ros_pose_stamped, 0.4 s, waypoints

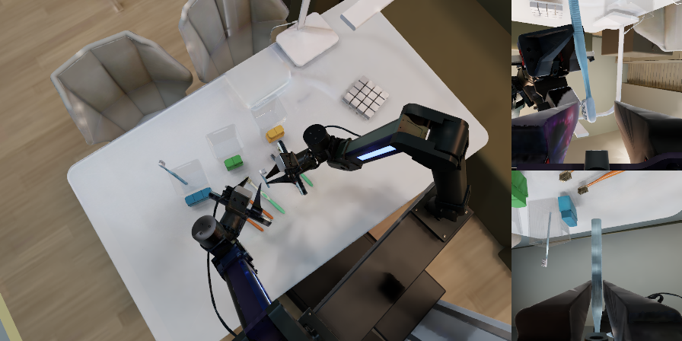R 371 42 205, 28 90 -35, -93 34 12, 11. L 382 94 287, 36 -90 -25, 93 38 -2, 34. Camera 285 172 1032, 16 -14 -98, -67 -74 0
right_pose: {position: {x: 0.3709, y: 0.0424, z: 0.2051}, orientation: {x: -0.443, y: 0.690, z: 0.368, w: 0.438}}
right_gripper: {position: 0.0111}
left_pose: {position: {x: 0.3824, y: 0.0945, z: 0.2873}, orientation: {x: 0.436, y: 0.660, z: -0.349, w: 0.502}}
left_gripper: {position: 0.0343}

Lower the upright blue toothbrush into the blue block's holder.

right_pose: {position: {x: 0.3758, y: 0.0478, z: 0.2226}, orientation: {x: -0.479, y: 0.617, z: 0.390, w: 0.487}}
right_gripper: {position: 0.0000}
left_pose: {position: {x: 0.3714, y: 0.0881, z: 0.2919}, orientation: {x: 0.462, y: 0.641, z: -0.369, w: 0.490}}
left_gripper: {position: 0.0355}
